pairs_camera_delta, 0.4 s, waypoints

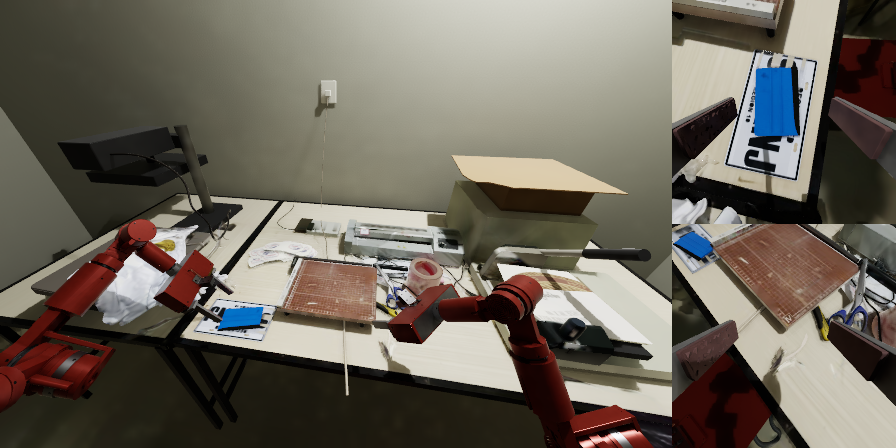R 145 244 621, -42 36 83, 77 -34 54, 93. L -348 248 704, 52 70 48, 6 53 -85, 94. Base. Camera 679, 0 -85 -53

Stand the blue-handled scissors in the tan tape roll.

R: position x=+47 y=-5 z=+97 rotation rx=+0.0 ry=+23.3 rz=+14.0 grip=+1 | L: position x=+0 y=+0 z=+0 rotation rx=+0.1 ry=+0.0 rz=+0.0 | base forward=+0 left=+0 turn_left=+0.0
